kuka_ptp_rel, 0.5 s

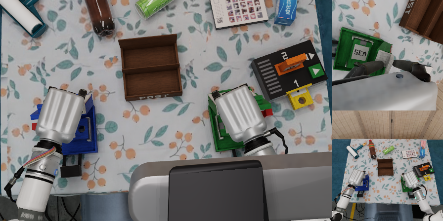R joints 44 -84 -3 -118 -60 91 -59, 382 -155 170, 30 15 -94, 85 41 34, 15, tips -9 83 126, -7 123 132, -14 92 79, -32 91 75, -51 96 71. L joints -28 -77 -18 -119 58 67 69, 405 182 172, 31 -12 -94, 88 -34 34, 24, tips -3 73 134, -2 121 141, 8 87 85, 26 89 81, 44 95 78. Camera 203 -7 1102, 19 -1 -98, -8 -100 0

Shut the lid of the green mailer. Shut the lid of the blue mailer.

R: PTP_REL {A1 -7.47, A2 -5.01, A3 -12.88, A4 16.54, A5 -21.69, A6 3.29, A7 12.26}
R: GRIP(22.0)
L: PTP_REL {A1 7.40, A2 -2.83, A3 10.80, A4 13.80, A5 29.74, A6 0.91, A7 -19.23}
L: GRIP(22.1)
